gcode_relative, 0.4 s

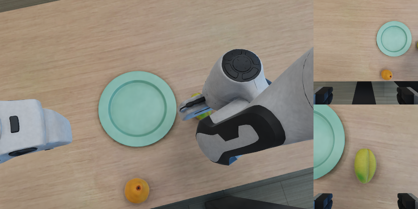R 386 -154 142, 0 1 -100, 15 -99 -1, 78. L 326 249 417, -3 -1 -100, 0 -100 1, 78. Camera 221 38 913, 25 -6 -97, -23 -97 0

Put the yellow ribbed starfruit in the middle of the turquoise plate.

T1 G91 G1 X0.7 Y1.4 Z-11.1 A0.0 B-0.1 C0.4 S77.6
